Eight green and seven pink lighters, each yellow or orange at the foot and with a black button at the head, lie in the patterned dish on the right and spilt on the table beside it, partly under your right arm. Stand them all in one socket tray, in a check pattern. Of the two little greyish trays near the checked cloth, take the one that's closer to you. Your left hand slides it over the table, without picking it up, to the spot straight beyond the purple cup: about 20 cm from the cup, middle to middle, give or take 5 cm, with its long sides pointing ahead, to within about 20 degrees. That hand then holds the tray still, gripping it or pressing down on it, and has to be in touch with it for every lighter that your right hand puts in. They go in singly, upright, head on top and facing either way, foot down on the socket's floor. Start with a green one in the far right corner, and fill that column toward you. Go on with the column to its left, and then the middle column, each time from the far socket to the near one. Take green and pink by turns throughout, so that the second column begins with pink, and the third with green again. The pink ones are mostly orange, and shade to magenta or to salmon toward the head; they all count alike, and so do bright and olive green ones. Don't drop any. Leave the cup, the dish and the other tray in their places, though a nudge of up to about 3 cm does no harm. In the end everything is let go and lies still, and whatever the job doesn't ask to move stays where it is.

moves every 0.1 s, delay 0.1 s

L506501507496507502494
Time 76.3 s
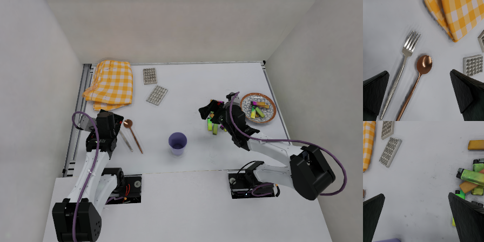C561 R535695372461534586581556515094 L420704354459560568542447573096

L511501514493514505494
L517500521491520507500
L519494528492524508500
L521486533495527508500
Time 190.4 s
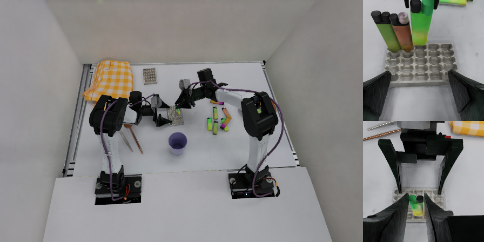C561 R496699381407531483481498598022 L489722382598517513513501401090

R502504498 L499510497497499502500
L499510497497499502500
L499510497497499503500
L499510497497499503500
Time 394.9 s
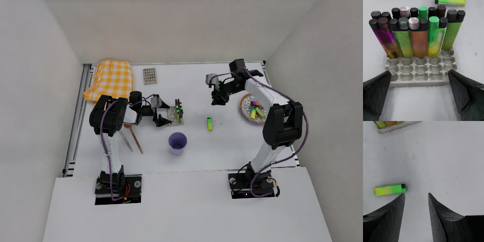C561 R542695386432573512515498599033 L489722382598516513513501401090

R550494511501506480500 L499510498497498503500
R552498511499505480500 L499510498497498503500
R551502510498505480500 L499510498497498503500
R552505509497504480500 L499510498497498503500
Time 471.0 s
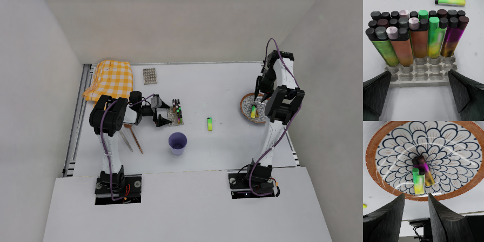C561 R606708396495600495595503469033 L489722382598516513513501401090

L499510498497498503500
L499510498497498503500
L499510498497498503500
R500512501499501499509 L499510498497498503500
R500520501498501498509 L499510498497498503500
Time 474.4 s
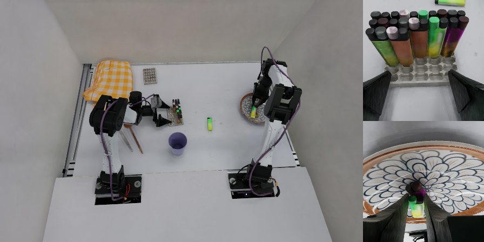C561 R606721396498600493595500467022 L489722382598516513513501401090

R500499500500500501488 L499510498497498503500
R500499500500500501488 L499510498497498503500
R500494500 L499510498497498503500
R500489500 L499510498497498503500
R500476500 L499510498497498503500
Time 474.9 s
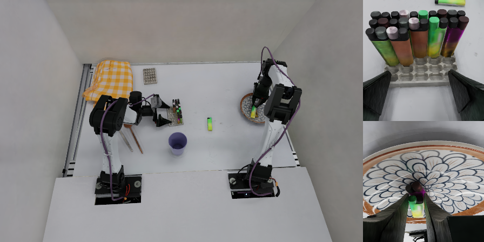C561 R606721395498600493595499467021 L489722382598516513513501401090

R500464501 L499510498497498503500
R500457500 L499510498497498503500
R499457496 L499510498497498503500
R498472492497500501490 L499510498497498503500
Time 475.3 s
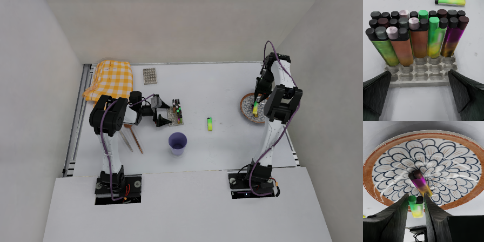C561 R607712398499600496595500467021 L489722382598516513513501401090

R497486489496500502490 L499510498497498503500
R497496489495500502490 L499510498497498503500
R498498493497500501490 L499510498497498503500
R499499495 L499509498497498503500
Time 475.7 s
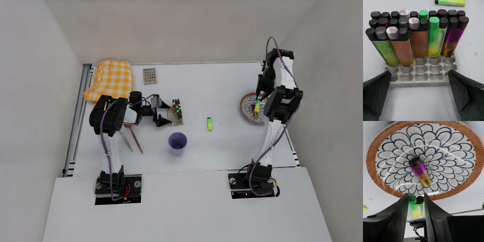C561 R607707397498600495595500467021 L489722382598516513513501401090

R499498497 L499510498497498503500
R499498498 L499510498497498503500
R499498498 L499510498497498503500
R500498499 L499510498497498503500
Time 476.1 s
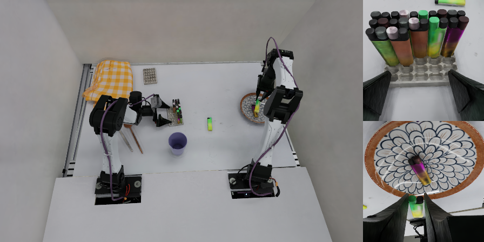C561 R607707396498600493595500467021 L489722382598516513513501401090

L499509498497498503500
L499510498497498503500
L499510498497498503500
L499510498497498503500
R486489500506495504490 L499510498497498503500
R473480498511490507490 L499510498497498503500
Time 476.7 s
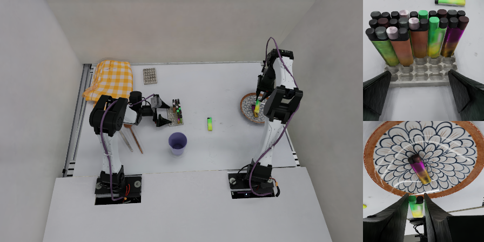C561 R607707396498600493595499467021 L489722382598516513513501401090

R461470497516485510490 L499510498497498503500
R455457503523482511490 L499510498497498503500
R454452509527480511490 L499510498497498503500
R455456509526480512490 L499510498497498503500
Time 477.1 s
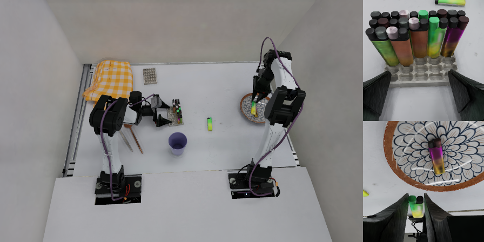C561 R597701392490599499597510478021 L489722382598516513513501401090

R455464507524480512490 L499510498497498503500
R455468505522479513490 L499510498497498503500
R454470504522479513490 L499510498497498503500
R453469505523478513490 L499510498497498503500
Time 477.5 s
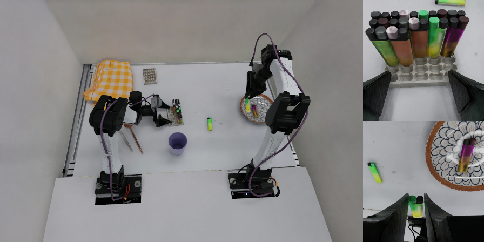C561 R584691390477597513597523498021 L489722382598516513513501401090

R465476506519484510490 L499510498497498503500
R463477506519483510490 L499510498497498503500
R460478506520483511490 L499510498497498503500
R453479503521480512490 L499510498497498503500
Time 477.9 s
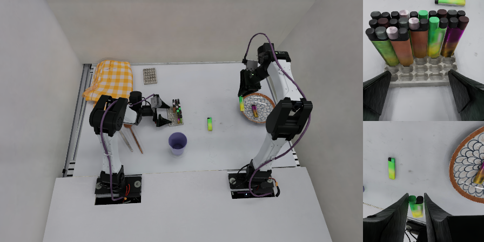C561 R574686389466592521594531516021 L489722382598516513513501401090

R447477503523478513490 L499510498497498503500
R446476504525477514490 L499510498497498503500
R447477505525478515490 L499510498497498503500
R447479505525478515490 L499510498497498503500
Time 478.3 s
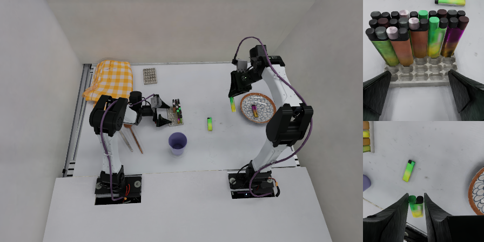C561 R560683386452584525585537537021 L489722382598516513513501401090

R447478506525478515490 L499510498497498503500
R446477506525477515490 L499510498497498503500
R446476505525477516490 L499510498497498503500
R447476504525477516490 L499510498497498503500
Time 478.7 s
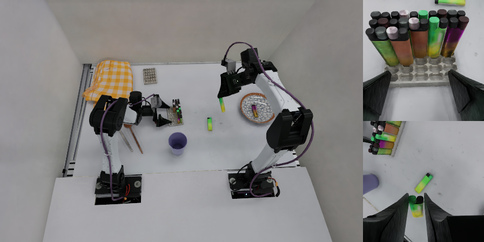C561 R546681385438574526571540558021 L489722382598516513513501401090

R447476502525476516490 L499510498497498503500
R447475502526476516490 L499510498497498503500
R447475501526476517490 L499510498497498503500
R447475500526476517490 L499509498497498503500
